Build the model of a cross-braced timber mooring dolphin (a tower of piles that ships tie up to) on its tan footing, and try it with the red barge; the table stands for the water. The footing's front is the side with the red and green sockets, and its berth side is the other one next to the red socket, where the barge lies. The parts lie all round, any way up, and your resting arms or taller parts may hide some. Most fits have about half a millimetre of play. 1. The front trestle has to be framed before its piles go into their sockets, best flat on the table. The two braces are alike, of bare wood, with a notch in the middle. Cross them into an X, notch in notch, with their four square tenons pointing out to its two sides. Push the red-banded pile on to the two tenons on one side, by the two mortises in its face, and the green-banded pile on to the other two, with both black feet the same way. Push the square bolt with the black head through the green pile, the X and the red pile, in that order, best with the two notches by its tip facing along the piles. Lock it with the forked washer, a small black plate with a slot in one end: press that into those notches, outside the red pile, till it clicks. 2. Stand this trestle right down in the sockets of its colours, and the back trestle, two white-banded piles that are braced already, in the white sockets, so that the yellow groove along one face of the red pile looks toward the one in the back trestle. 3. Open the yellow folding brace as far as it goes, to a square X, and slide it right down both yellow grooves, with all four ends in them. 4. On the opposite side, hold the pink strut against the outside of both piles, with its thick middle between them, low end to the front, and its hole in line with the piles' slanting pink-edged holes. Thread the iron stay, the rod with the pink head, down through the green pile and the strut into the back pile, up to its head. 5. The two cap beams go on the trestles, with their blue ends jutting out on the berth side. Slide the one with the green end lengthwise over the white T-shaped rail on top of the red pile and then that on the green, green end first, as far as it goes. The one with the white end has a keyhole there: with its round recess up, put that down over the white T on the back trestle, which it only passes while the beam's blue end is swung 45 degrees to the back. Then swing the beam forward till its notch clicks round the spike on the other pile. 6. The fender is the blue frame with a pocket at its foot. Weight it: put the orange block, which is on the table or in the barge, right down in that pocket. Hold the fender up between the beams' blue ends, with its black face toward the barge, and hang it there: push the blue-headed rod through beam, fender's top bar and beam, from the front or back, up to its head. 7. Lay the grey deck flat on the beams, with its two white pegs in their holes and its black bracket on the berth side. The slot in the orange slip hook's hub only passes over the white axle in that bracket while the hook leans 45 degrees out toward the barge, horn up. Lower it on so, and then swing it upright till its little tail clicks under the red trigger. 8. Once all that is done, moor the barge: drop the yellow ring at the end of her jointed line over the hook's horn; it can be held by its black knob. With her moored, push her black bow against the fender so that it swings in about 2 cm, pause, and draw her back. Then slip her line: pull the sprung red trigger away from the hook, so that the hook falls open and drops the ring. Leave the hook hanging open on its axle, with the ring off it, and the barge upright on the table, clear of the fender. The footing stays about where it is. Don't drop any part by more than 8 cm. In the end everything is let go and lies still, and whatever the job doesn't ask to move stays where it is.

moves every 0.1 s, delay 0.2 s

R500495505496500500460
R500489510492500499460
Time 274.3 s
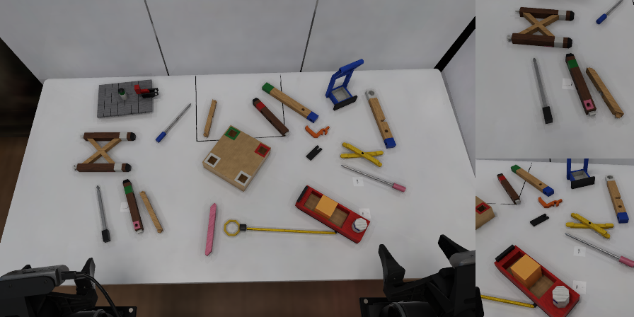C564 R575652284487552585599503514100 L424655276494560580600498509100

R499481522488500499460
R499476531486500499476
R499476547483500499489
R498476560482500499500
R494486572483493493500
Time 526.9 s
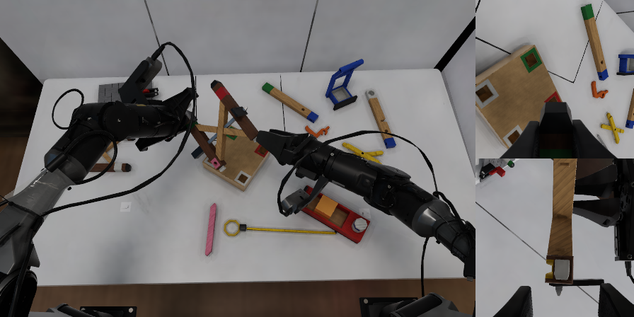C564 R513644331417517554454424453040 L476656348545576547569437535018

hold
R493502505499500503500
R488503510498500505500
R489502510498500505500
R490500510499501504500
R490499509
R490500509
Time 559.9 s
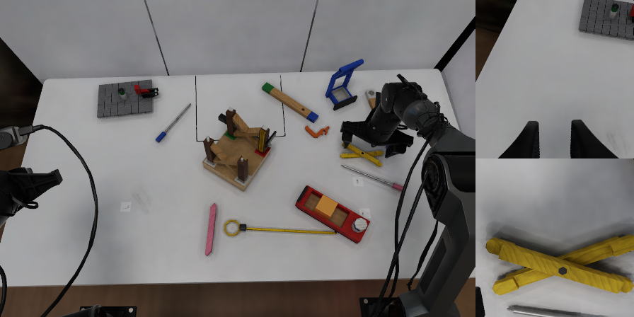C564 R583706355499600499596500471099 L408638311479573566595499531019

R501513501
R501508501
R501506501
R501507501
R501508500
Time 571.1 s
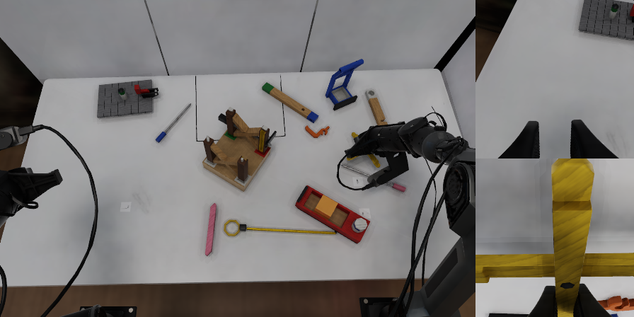C564 R579706361480587546413505452010 L408638311479573566595499531019

R500474491509478476491
R502469497513475473491
R500463505517473471491
R497459511520472471491
R490455516523471472491
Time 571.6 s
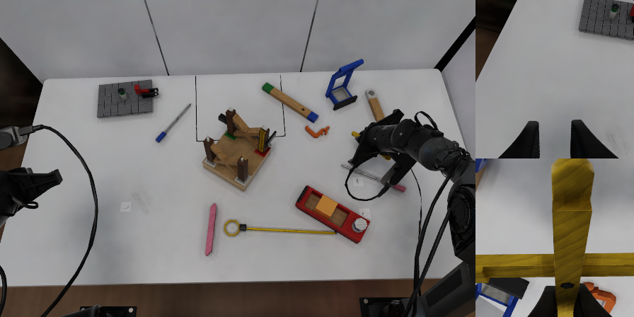C564 R578695358492585552439537430010 L408638311479573566595499531019

R484453519524471474491
R474451519526470476491
R467450518526469477491
R459451514527467479491
R453451510527466479491
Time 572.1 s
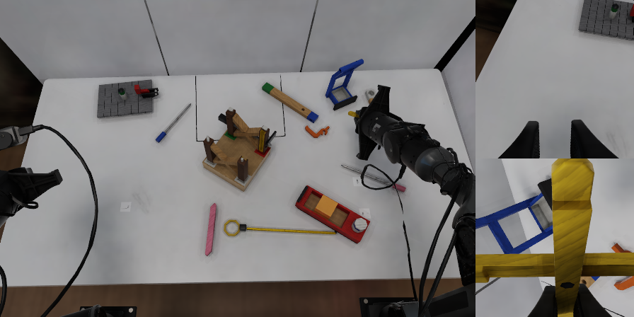C564 R571678366491566575489574434010 L408638311479573566595499531019

R445454503527464481491
R440457498526463482491
R435462490525461484491
R433466483524461485491
R432473474522460487491
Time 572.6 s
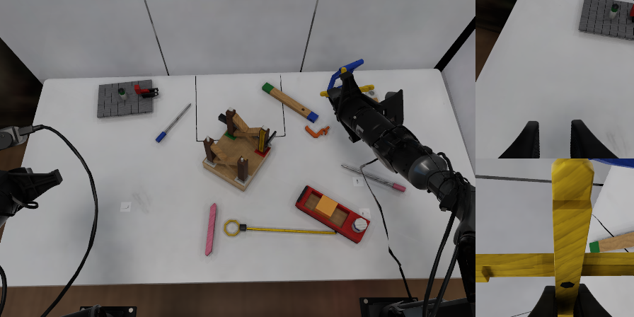C564 R550661369464542583535589470010 L408638311479573566595499531019

R432478468521459488491
R435486462519458488491
R438494457518457488491
R445505455516457489491
R451514454514457490491
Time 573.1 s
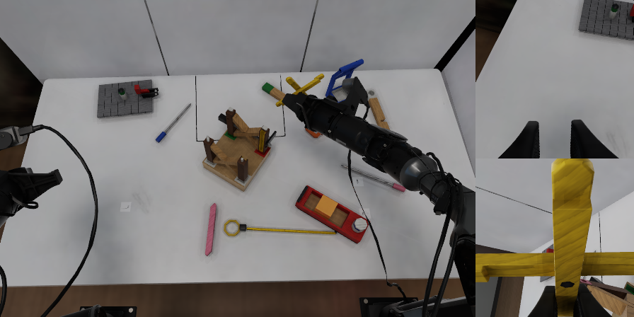C564 R523655357427532561552583520010 L408638311479573566595499531019

R463524462511462492491
R473531469509466493491
R485533482506477496491
R493533491504487499491
R498519498503494501491
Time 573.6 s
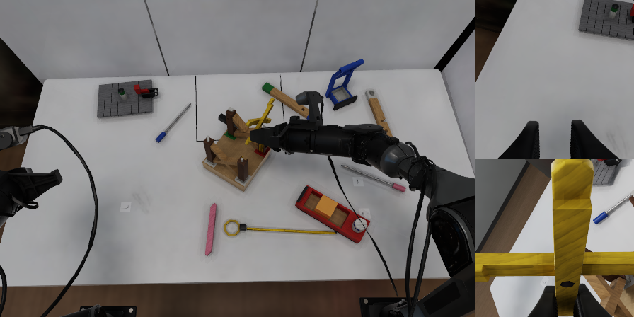C564 R507666342409536521542573554010 L408638311479573566595499531019

R499506500503498501491
R501497501
R501495502
R501495502
R501495502
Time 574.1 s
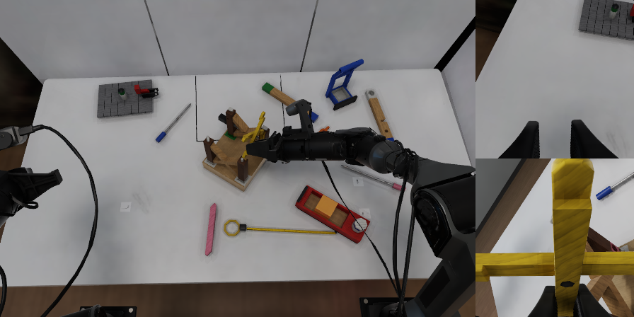C564 R506672341408536517539572558010 L408638311479573566595499531019

R501496501
R501497501
R501498500
hold
hold
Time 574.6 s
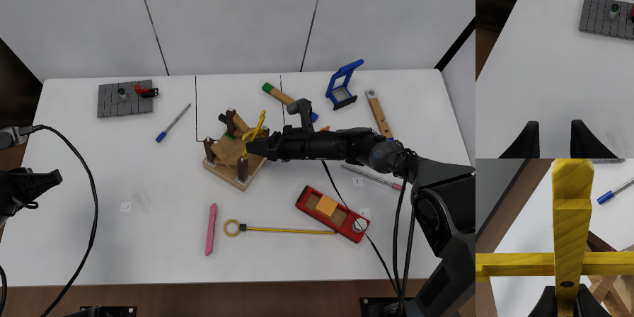C564 R506672342408535518538572558010 L408638311479573566595499531019

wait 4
R500503500
R500506500
R500509500
R500509500
R501511500
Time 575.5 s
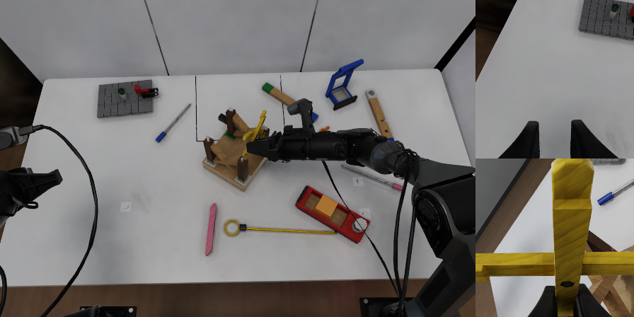C564 R507671341408534518538571559010 L408638311479573566595499531019

R500512500
R500513500
R500512500
R500512500
R500513500
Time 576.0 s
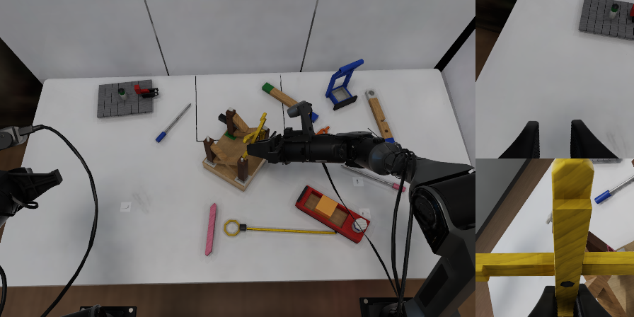C564 R507674341408534518538571559010 L408638311479573566595499531019

R500514500
R500513500
R500512500
R500512500
R500514500
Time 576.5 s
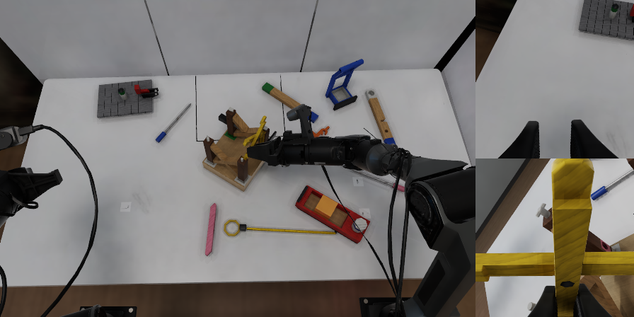C564 R507677341408534518538571559010 L408638311479573566595499531019

R500512500
R500512500
R500512500
R500514500
R500512499
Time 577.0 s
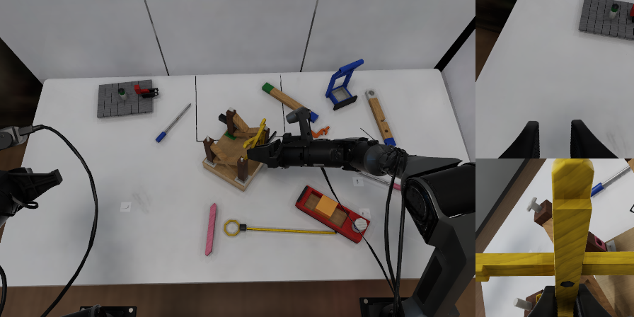C564 R507680341408534518538571559010 L408638311479573566595499531019

R500512499
R499513499
R499514500
R499512499
R499512499
